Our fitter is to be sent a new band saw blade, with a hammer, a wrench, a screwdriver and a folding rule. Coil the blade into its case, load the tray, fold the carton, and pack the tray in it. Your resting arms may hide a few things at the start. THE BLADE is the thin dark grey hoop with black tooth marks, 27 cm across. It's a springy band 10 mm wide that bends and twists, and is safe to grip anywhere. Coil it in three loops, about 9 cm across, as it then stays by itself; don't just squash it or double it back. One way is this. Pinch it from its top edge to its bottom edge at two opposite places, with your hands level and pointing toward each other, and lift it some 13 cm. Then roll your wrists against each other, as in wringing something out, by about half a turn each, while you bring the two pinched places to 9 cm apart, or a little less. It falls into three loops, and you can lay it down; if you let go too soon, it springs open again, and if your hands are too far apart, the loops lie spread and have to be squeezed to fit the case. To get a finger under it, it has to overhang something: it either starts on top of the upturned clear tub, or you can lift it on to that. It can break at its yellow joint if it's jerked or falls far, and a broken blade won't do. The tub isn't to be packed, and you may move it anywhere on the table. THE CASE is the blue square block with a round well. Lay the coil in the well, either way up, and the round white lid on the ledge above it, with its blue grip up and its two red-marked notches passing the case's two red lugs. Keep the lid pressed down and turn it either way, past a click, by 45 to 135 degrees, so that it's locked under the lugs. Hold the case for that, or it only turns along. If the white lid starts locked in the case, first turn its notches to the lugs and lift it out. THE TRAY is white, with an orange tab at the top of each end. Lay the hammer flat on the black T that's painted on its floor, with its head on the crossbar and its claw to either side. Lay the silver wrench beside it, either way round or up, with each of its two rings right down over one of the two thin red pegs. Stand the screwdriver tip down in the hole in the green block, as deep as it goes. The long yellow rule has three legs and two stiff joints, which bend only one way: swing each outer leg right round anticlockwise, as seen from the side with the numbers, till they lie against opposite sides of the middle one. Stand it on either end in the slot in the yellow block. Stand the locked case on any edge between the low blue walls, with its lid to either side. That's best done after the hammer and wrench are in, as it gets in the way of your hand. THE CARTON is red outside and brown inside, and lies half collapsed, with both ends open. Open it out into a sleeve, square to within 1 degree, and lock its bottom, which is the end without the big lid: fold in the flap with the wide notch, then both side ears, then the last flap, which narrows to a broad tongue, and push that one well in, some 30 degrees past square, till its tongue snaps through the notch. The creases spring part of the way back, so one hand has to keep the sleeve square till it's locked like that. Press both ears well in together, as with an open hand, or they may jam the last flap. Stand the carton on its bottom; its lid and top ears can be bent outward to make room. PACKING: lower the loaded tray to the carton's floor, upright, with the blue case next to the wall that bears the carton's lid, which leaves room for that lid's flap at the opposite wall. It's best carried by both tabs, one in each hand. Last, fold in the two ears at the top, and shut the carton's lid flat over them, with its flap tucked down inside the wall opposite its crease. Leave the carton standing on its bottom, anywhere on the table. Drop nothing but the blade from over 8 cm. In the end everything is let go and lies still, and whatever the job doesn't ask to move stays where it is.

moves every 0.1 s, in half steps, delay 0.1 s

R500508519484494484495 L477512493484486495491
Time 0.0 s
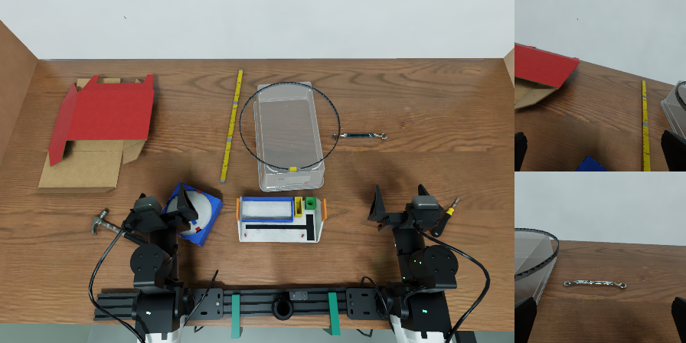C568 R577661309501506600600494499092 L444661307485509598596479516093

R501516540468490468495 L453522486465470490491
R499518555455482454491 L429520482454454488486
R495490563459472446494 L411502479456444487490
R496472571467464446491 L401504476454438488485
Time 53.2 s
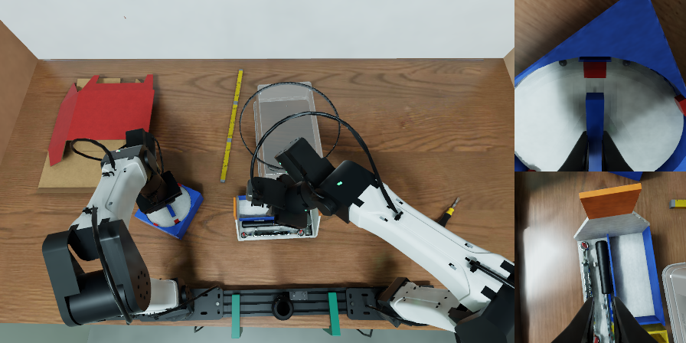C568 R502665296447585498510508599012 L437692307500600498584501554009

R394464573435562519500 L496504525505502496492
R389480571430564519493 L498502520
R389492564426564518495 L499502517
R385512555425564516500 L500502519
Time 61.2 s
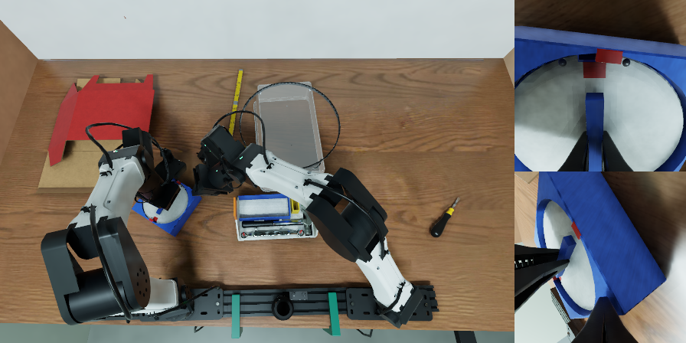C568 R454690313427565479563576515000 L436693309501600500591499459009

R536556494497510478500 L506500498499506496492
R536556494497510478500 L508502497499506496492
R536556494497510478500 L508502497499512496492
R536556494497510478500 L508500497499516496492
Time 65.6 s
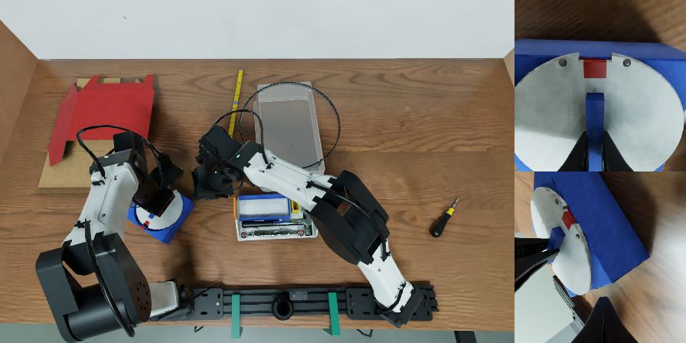C568 R455685308430566472566574512000 L434689305499600499587501450009

R534338539522498522506 L510524499497494492492
R564354548541492535500 L510524499497494492492
R589372553559486544500 L510524499497494492492
R612408547569484544507 L510524499497494492492
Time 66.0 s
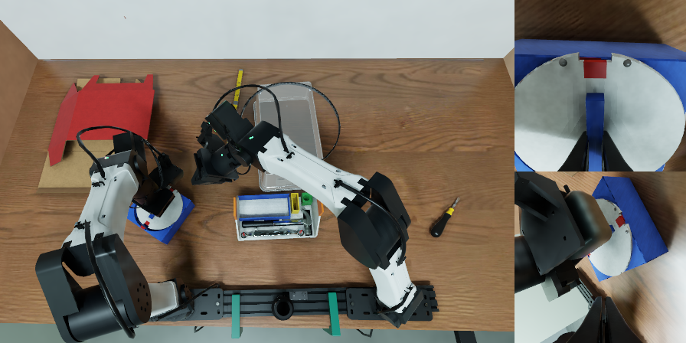C568 R460666314424561479557579523003 L434690305499600500587501451009

R621444540575482541507 L510524499497494492492
R623474533578480533508 L510524499497494492492
R621484529581480528505 L510524499497494492492
R619486528584482525507 L510524499497494492492
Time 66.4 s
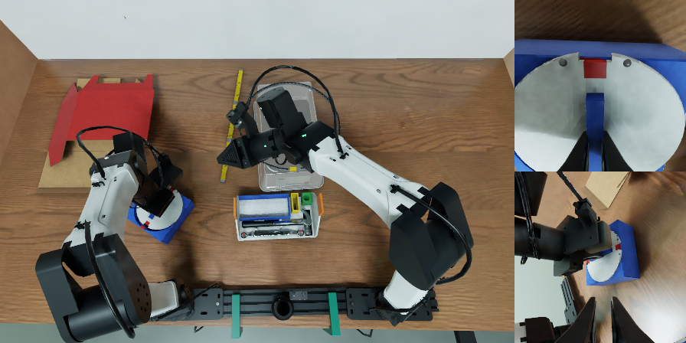C568 R478657323412547495536574556012 L434690305499600500587501451009

R616482525588484524505 L510524499497494492492
R613484524589484521506 L510524499497494492492
R613488522590486517500 L510524499497494492492
R612492520590488512506 L510524499497494492492
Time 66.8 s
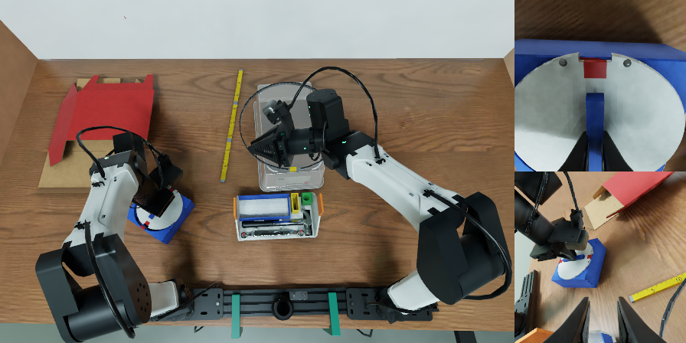C568 R496655331406534508524545586020 L434690305499600500587501451009

R609494519591490508505 L510524499497494492492
R607492517592492503506 L512524498497494492492
R606492515593494501500 L512524498497494492492
R604492514592496499506 L510524499497494492492
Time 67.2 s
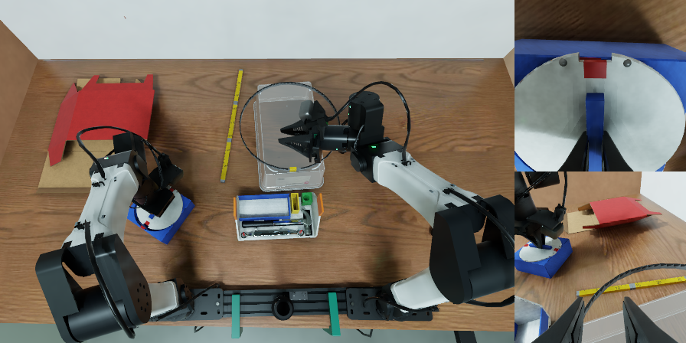C568 R513655338405523520521502598028 L434690305499600500587501451009

R603494512591496495505 L510524499497494492492
R601500513589498489506 L512524498497494491492
R600508515589500488500 L512524498497494491492
R598520516585502484506 L510524499497494492492
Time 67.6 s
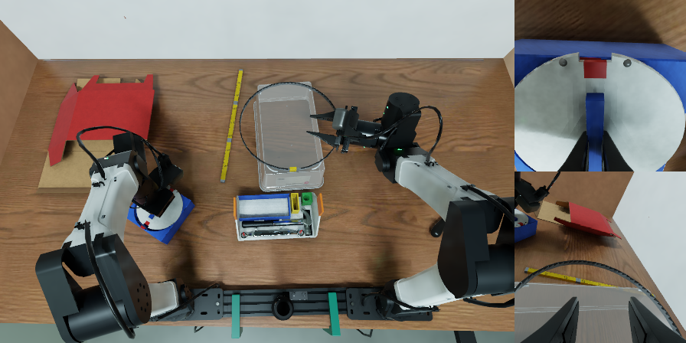C568 R530652344405512530521453586035 L434690305499600500587501451009

R598532516578504482500 L510524499497494492492
R596540517578504481506 L512524498497494491492
R594544517577506479500 L510524499497494491492
R592562516575506477506 L510524499497494492492
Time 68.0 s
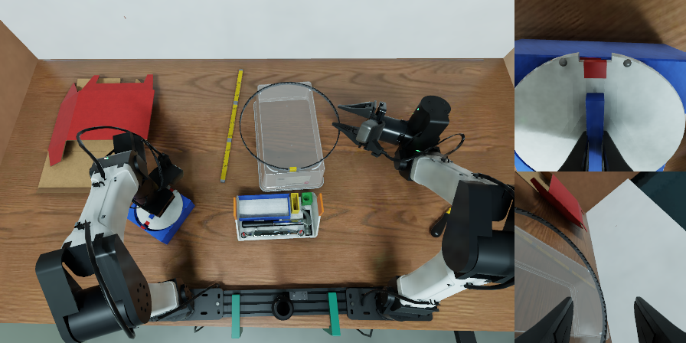C568 R545653350407504537517417553043 L434690305499600500587501451009

R592572516572508476500 L510524499497494492492
R583596517564508477500 L512524498497494491492
R575610517558508477500 L512524498497494491492
R532594521537506484500 L510524499497494492492
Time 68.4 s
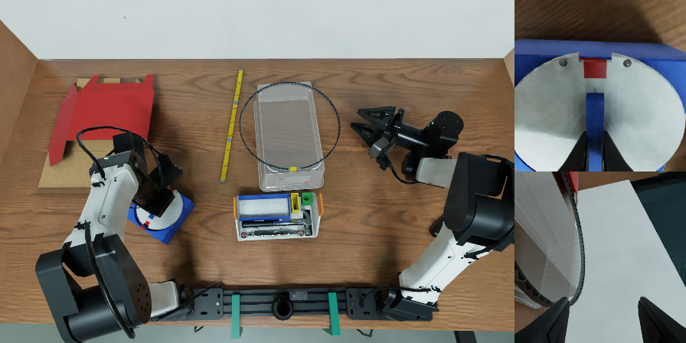C568 R559666354409499541507401513047 L434690305499600500587501451009

R494568525522506491500 L510524499497494492492
R485528520513504494500 L512524498497494491492
R490510516506506498500 L512524498497494491492
R504500511502508499500 L512524498497494491492
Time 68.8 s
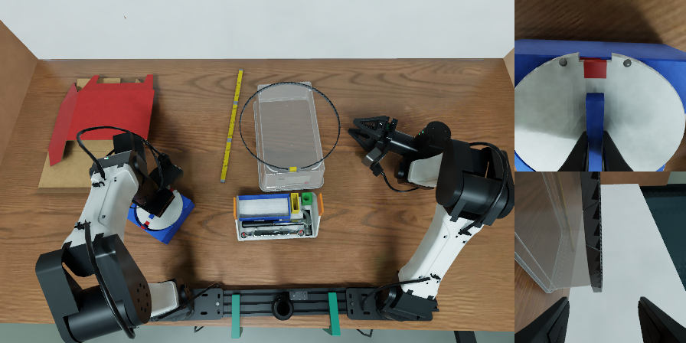C568 R560677356408499540501400501047 L434690305499600500587501451009

R508500510500508500500 L510524499497494492492
R507502508498508501500 L510524499497494492492
R507502508498508501500 L512524498497494491492
R507502508496508501500 L512524498497494491492
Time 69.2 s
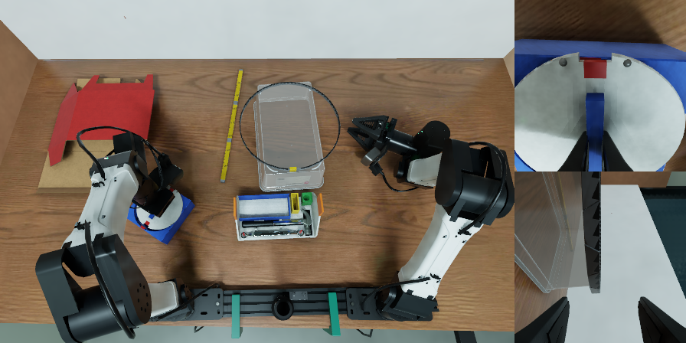C568 R560677356409499540500400499047 L434690305499600500587501451009

R507502508496508501500 L512524498497494491492
R507502508496508501500 L510524499497494492492
R507502508496508501500 L510524499497494492492
R507502508496508501500 L512524498497494491492
R507502508498508501500 L510524499497494491492
R507502508498508501500 L512524498497494491492
R507502508496508501500 L510524499497494491492
R507502508496508501500 L510524499497494491492
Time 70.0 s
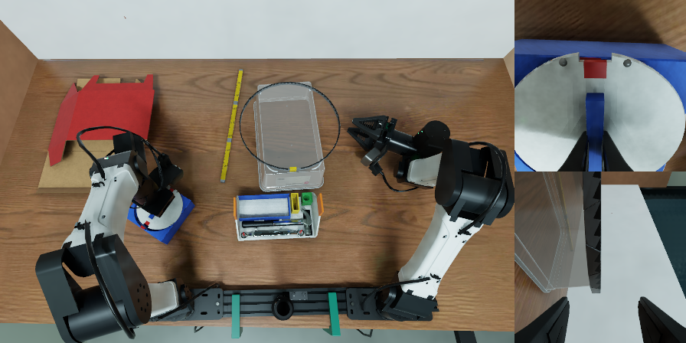C568 R560677357409499540500400499047 L434690305499600500587501451009

R507502508496508501500 L510524499497494492492
R507500508496508501500 L510524499497494492492
R507500508496508501500 L512524498497494491492
R507500508498508501500 L512524498495494491492
R507500508498508501500 L510524499495494491492
R507500508498508501500 L510524499497494492492
R507500508496508501500 L510524499497494492492
R507500508496508501500 L510524499495494491492
R507500508496508501500 L512524498495494491492
R507500508498508501500 L510524499497494492492
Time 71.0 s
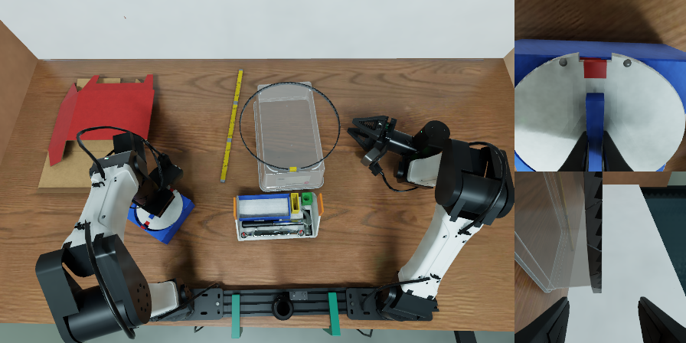C568 R560677357409499541500400499047 L434690305499600500587501451009

R507500508498508501500 L506500500497494491492
R507500508498508501500 L504476499497494491492
R507500508498508501500 L484466490497486492492
R507500508498508501500 L463458489502478493492
R506500506498506501500 L427464482509464497492
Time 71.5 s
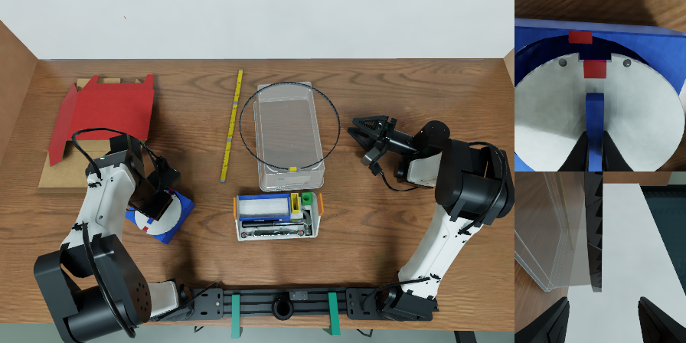C568 R560677357409499541500400499047 L432689301501600494589497454009

R505500503 L405472466512454498492
R504498501 L392476454513448500492
L391482445513450500492
L398498447511452501492
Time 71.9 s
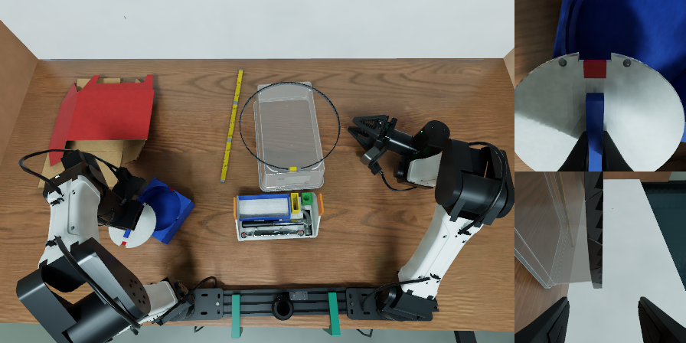C568 R560677358410499543500400499047 L416687292502600495598497483009

L404512452511454501492
L422542469510462499492
L444570478507466496492
L476568491504480494492
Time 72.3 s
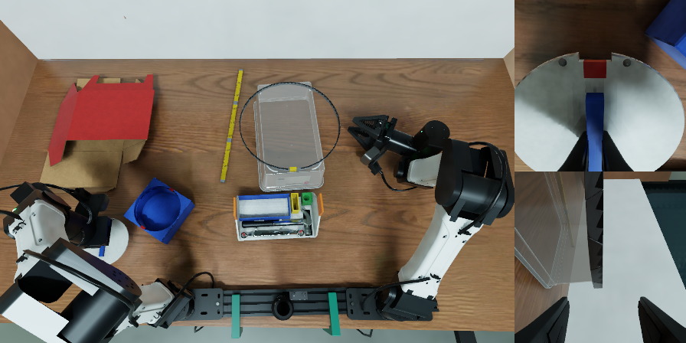C568 R560677358410499543500400500047 L399692282499600498600501510009

L495552497504486492492
L498536507507492496492
L497532509508494497492
L501522510507494496492
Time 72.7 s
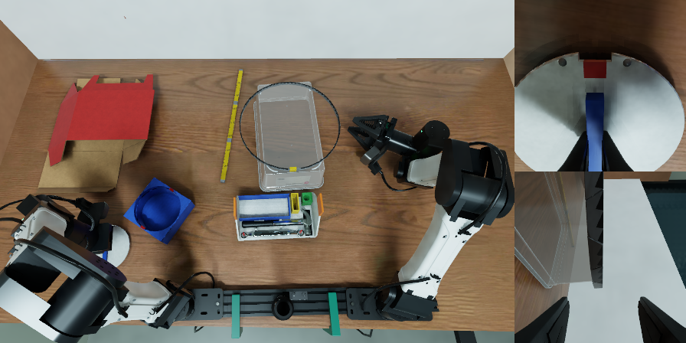C568 R560677358410499543500400500047 L397701280500600497599500515009

L501510510506496494492
L501504510507496496492
L499504511507496496492
L501504510507496496492
L501504510507496496492
L501504510507496496492
L501504510507496496492
L501504510507496496492
L501504510505496496492
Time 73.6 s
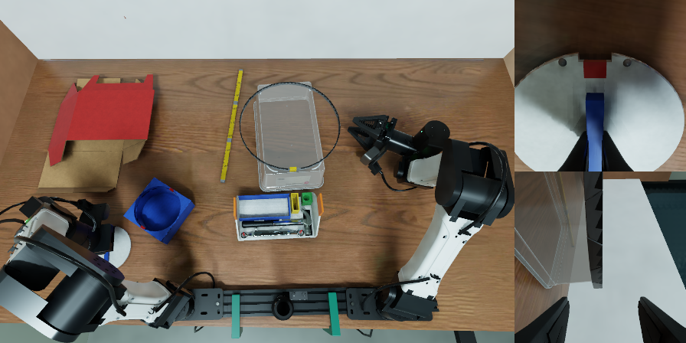C568 R560677358410499543500400500047 L397703280500600498599500516009

L501502510505496496492
L501502508
L501502508
L501502508
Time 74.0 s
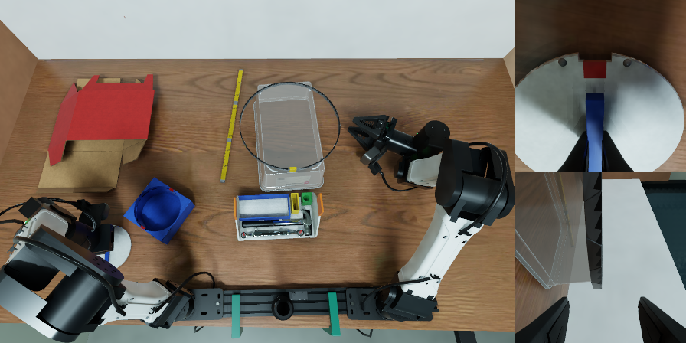C568 R560677357410499543500400500047 L397703280501600499599499517009

L500502506503500497526
L500502506503500497526
L503502508501500497518
L508502506
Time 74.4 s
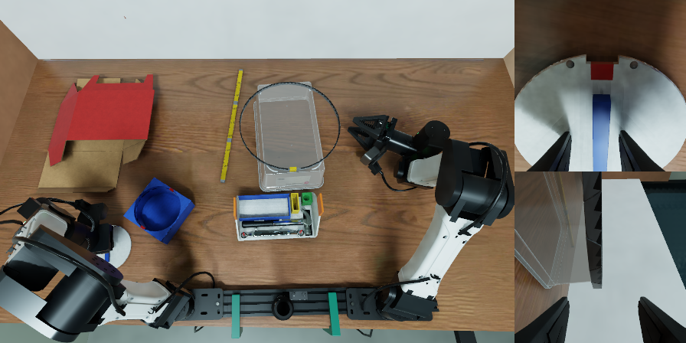C568 R560677357410499543500400500047 L396703280500600499598500518033

L508502506
L506502504
L506474504
L508448506
L509410520511496501500
L499378542525490511500
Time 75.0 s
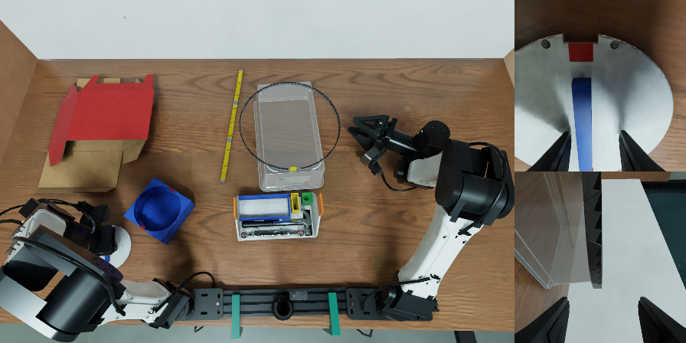C568 R560677357410499543500400500047 L400701278506600495598495519033

L515370571545478515500
L538382591559468512500
L568410604569462498500
L590434605573460484500
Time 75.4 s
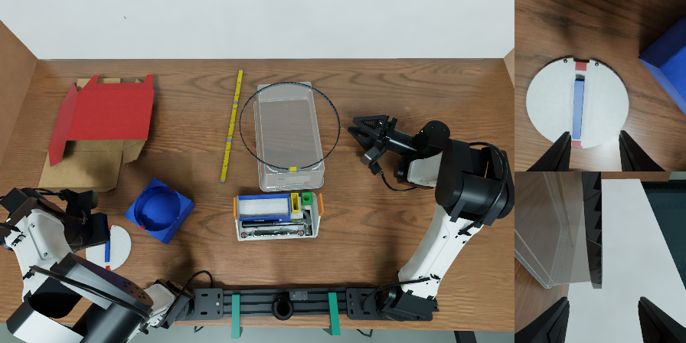C568 R560677357410499543500400500047 L402684287498599516596497529033

L602460605574464469505
L609468605575466458505
L612472604570474445500
L617474600567482436500
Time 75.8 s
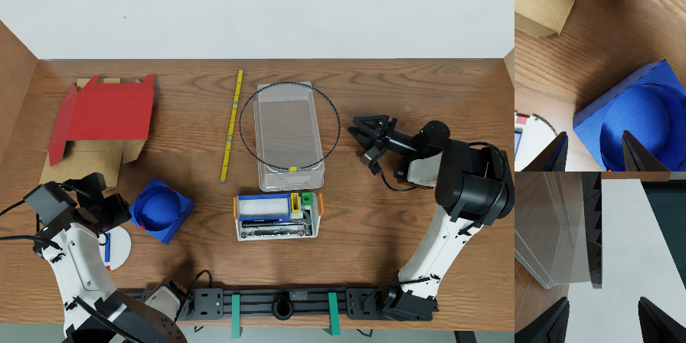C568 R560677357410499543500400500047 L414679304499585553589477540038

L621478597560492427500
L625478591554500421500
L626480589543512414506
L628488582533522409506
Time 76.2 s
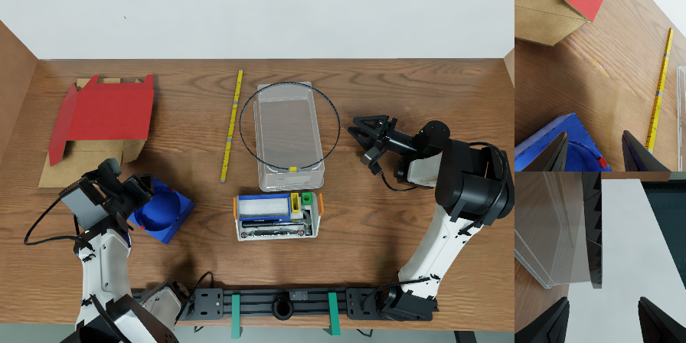C568 R560677357410499543500400500047 L428677322516557580576441527039

L628494575520534407500
L629494571510544408500
L626494570499554414500
L621488574494560420500
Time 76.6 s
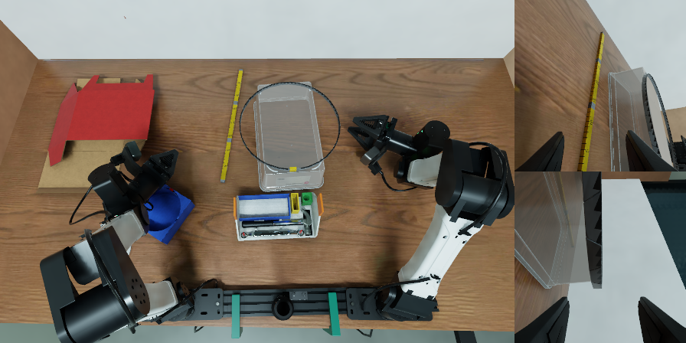C568 R560677357410499543500400500047 L445678337547529583549413503043

L613474581493566429505
L612476579485572435505
L613480574475576445500
L612478570472580454500
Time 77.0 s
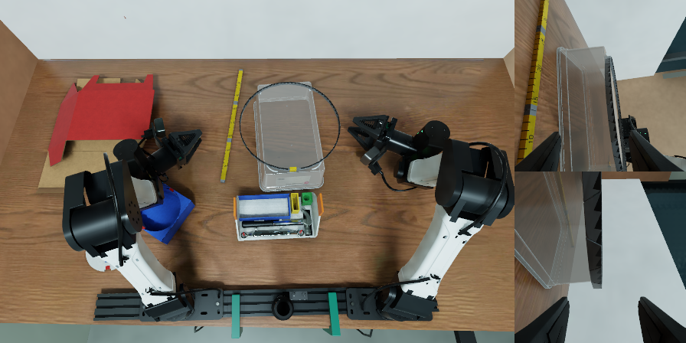C568 R560677357410499543500400500047 L461678353577508563516402493047

L600490549477562470500
L589506527477542482500
L559506508482522491500
L534492508495512497500
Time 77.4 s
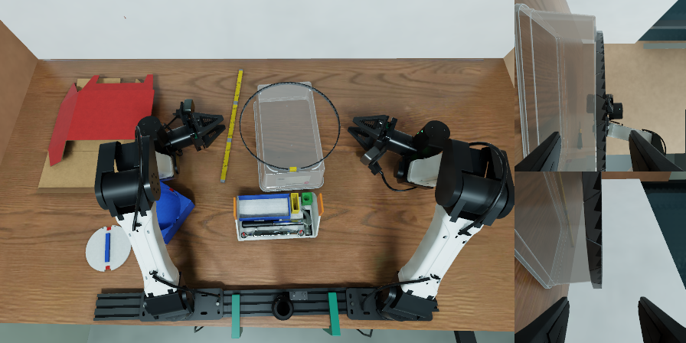C568 R560677357410499543500400500047 L476680361592499539498400501047

L515484508502506499500
L511484509504504501500
L511484507504504501500
L511484507506504500500
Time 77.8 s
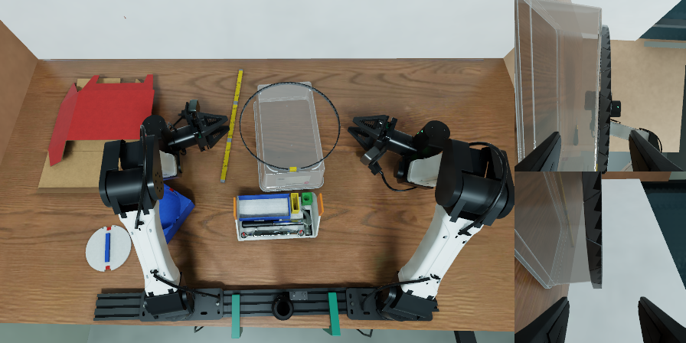C568 R560677357410499543500400500047 L478680361593499537497400504047

L511484507506504500500
L511486507504504501500
L511490507504504501500
L511488507505504503500
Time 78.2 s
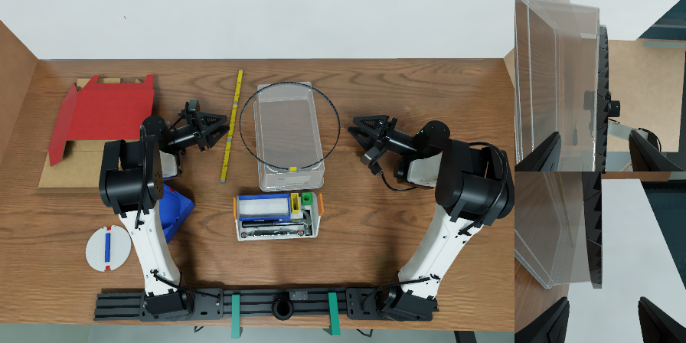C568 R560677357410499543500400500047 L478680361593499537497400504047

L511488507505504503500
L511486507507504502500
L511482507511504503500
L511482507511504503500
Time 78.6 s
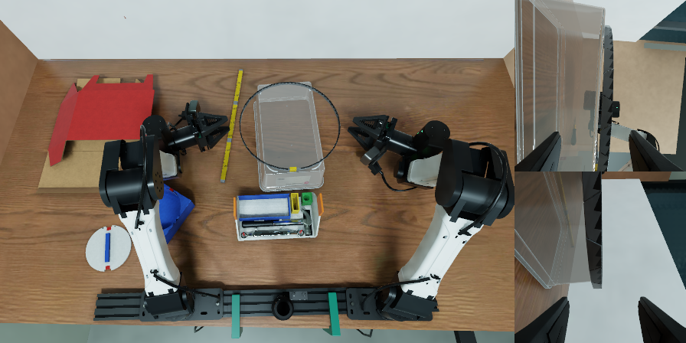C568 R560677357410499543500400500047 L478680361593499537496400507047

L511482507511504503500
L511482507511504503500
L511484507509504503500
L511484507509504501500
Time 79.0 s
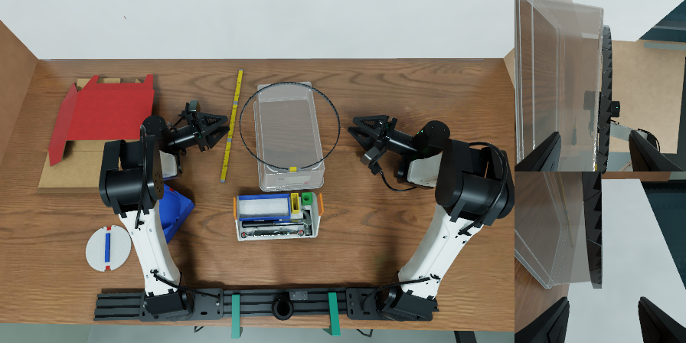C568 R560677357410499543500400500047 L478680361593499537497400506047

L511484507509504503500
L511484507509504503500
L511484507509504501500
L511482507511504503500
L511484507509504501500
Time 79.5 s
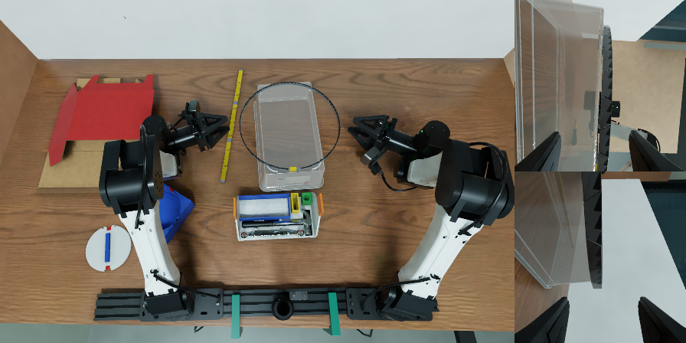C568 R560677357410499543500400500047 L478680361593499537497400505047

L511486507507504502500
L511486507507504502500
L511486507507504502500
L511486507507504502500
R481502500500494500500 L525484506507510502500
R465502501500488500500 L537482504507514502500
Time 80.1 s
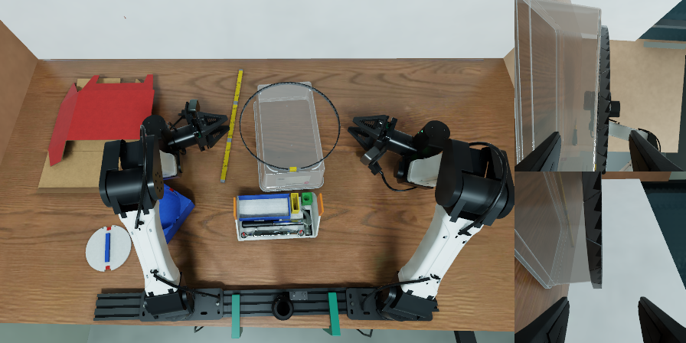C568 R560677357410499543500400500047 L478680362593499537497400505047

R467502502500490500500 L535484503507512502500
R463502504500488500500 L534486501509512501500
R466500507500488500500 L530486503509510501500
R469500508503488501500 L530488503507512502500
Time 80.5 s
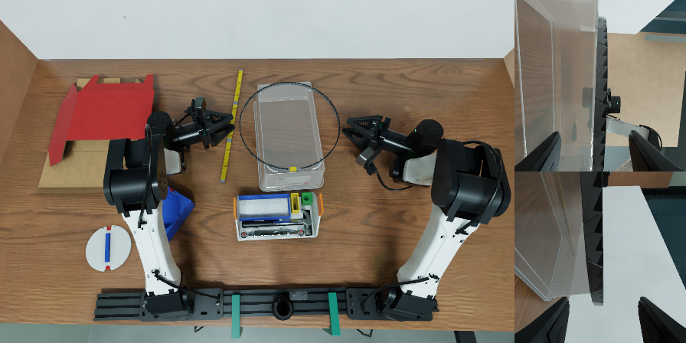C568 R556677357408500539501400501047 L482679362594499533497400504047

R471500508503490501500 L530490501507510502500
R482506508500492500500 L528490501507510502500
R490514508498494501500 L528490501507510502500
R494512508 L528488503509510501500
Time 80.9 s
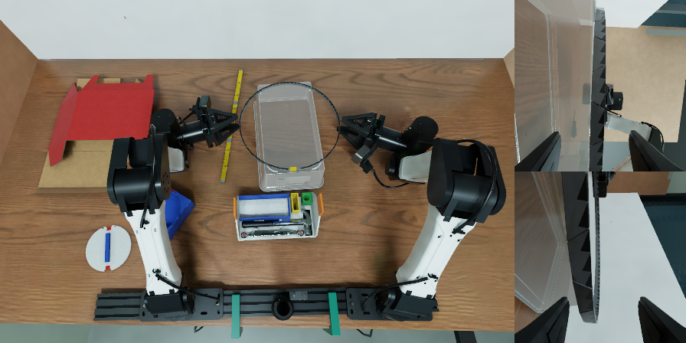C568 R552676357407499536501400500047 L485678362596499529497400505047

R494512506 L528488501509510501500
R494514506 L526490502509508501500
R494514506 L520492502507508502500
R494514506 L513492502507506502500
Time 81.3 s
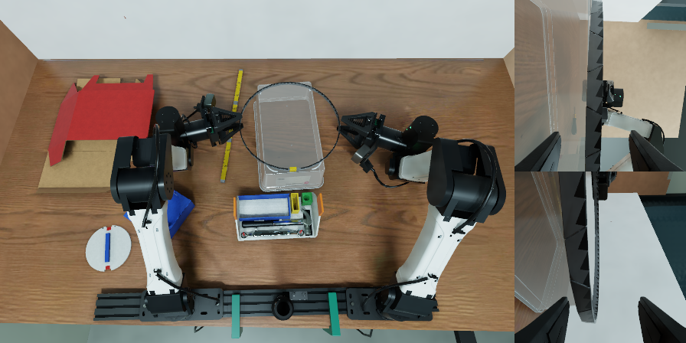C568 R552676357407499536501400500047 L488677362597499526498400504047

R494514506 L511492503507504502500
R494514506 L509492503509504501500
R494514502 L511492503509504501500
R496510499 L509492503509504501500
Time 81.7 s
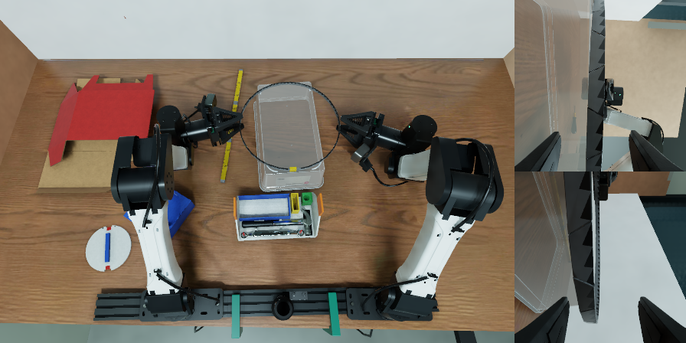C568 R552676358407499536501400499047 L488678362597499526498400504047

R497504499 L509492503507504502500
L511490503509504501500
L509490503509504501500
L509490503509504501500
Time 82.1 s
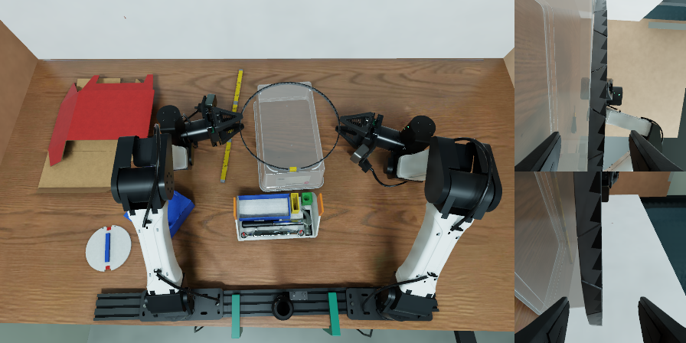C568 R552677358406499535501400500047 L488678362597499525498400505047

L509490503509504501500
L509490503509504501500
L509490503509504501500
L509490503509502501500
L509490503509502501500
L509492501506502500500
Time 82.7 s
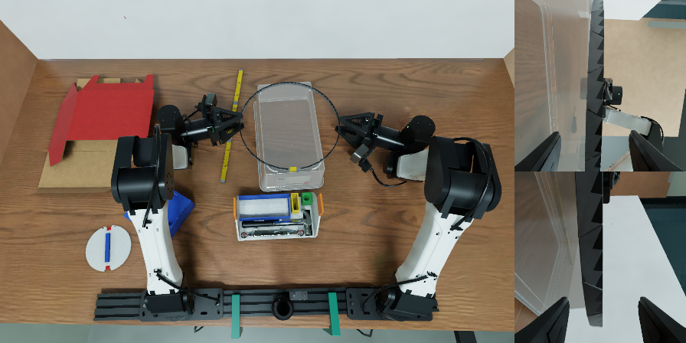C568 R551677358406499534501400500047 L488678362597499525498400504047

L509492501506502500500
L507496502
L507498502
L507498502
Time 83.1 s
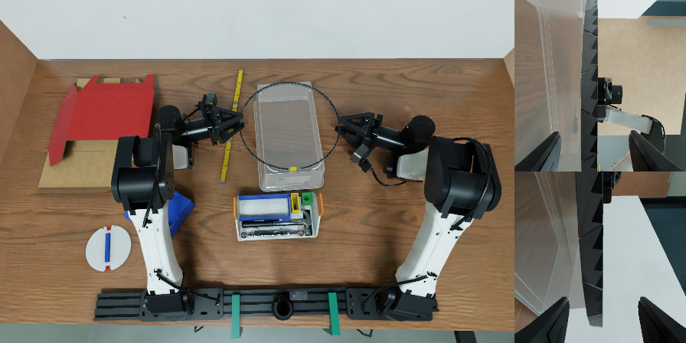C568 R551677358406499534501400500047 L488677362597498525498400501047

L507496502
L507496502
L507496502
L504498501
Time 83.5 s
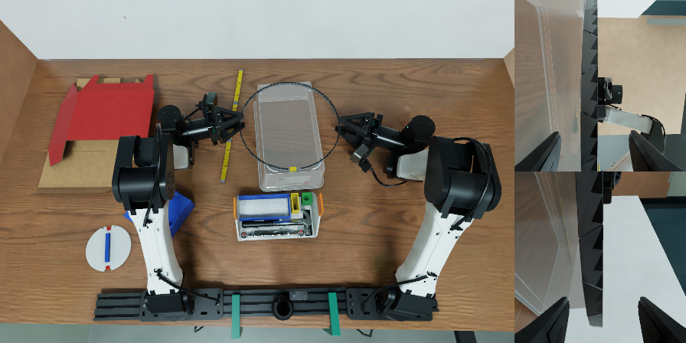C568 R551677358406499534501400500047 L489677362597498524498400501047

hold
hold
hold
R500500500500500500460 L501500502500500500460
R500500500500500500460 L501500502500500500460
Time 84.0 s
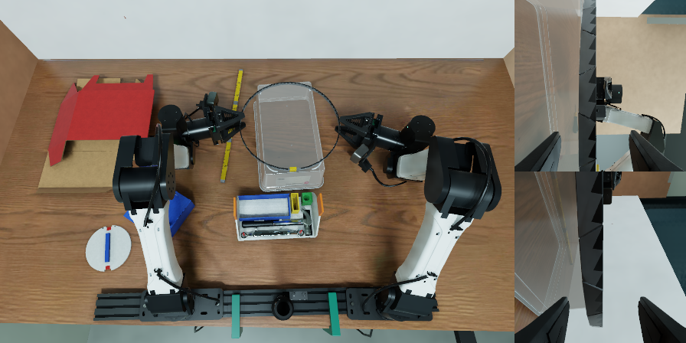C568 R551677358406499534501400500037 L489677362597498524498400501036

R500502500500500500475 L501498502500500500475
R500500500500500500491 L500498500500500500491
R500500500500500500492 L500498500500500500492
R500500500500500500492 L500498500500500500492
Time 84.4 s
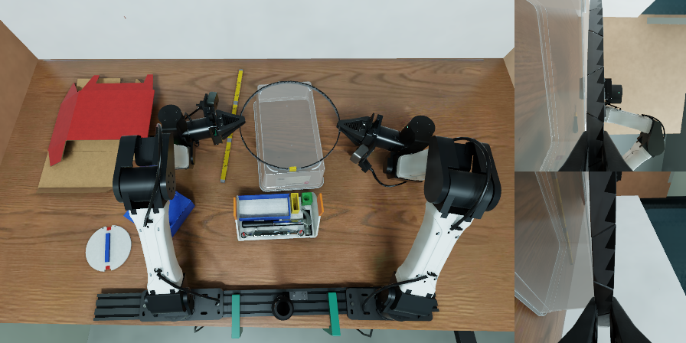C568 R551677358406499534501400500009 L489677362597498524498400501009

R500500500500500500492
R502478499 L500478500
R502454499 L500456500
R502426499500496500492 L497430499500502500492
R502396499506496498492 L497400499504504501492
R502378499512496498492 L497380497511504501492
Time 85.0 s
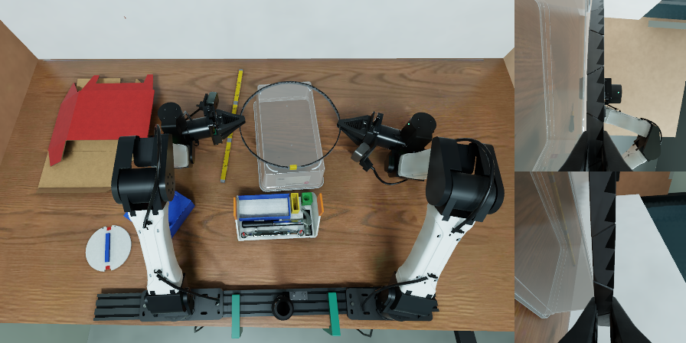C568 R551675358406500534502400506009 L489675362597499524498400507009

R503374497516496497492 L495374497513504502492
R503382495512496498492 L494378496511504501492
R502386493510496499492 L494380496513504502492
R504392492510496499492 L492390494513504500492
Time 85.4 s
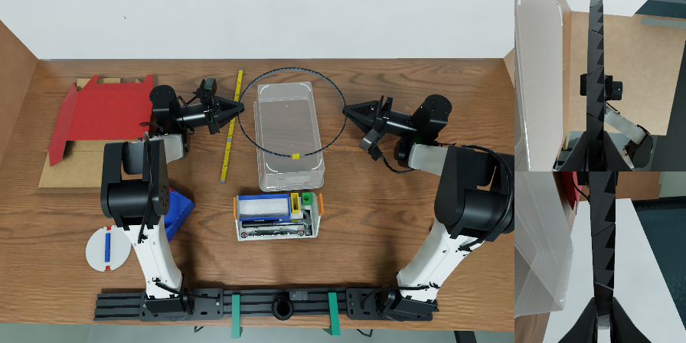C568 R551659359405500532502400504009 L490661362598499522498400509009

R504398492508496499492 L491396492515502501492
R504424492508498497492 L493422492513502500492
R504448492508498497492 L493444492511502501492
R504462492512500498492 L494460494509500501492
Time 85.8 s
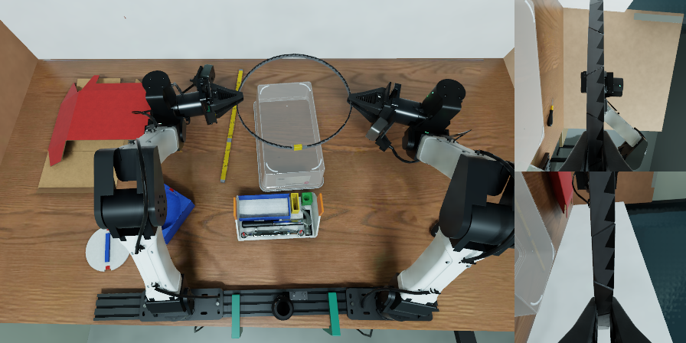C568 R551649359404500530502400505009 L490650362598499520498400506009

R504468492512500498492 L494466494506500500492
R504472492508500499492 L494462494511500501492
R504476492 L494462494511500501492
R504478494 L494466494509498501492
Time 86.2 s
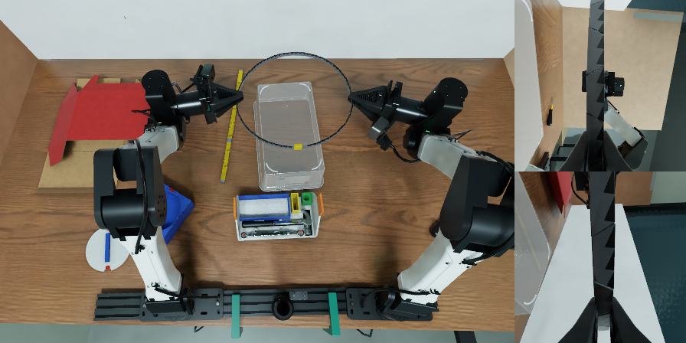C568 R551648359404499529502400502009 L490650362598499519498400506009

R504480494 L494466494509498501492
R504480494 L494464494509498501492
R504480494 L492462494513498500492
R504480494 L492462494513498502492
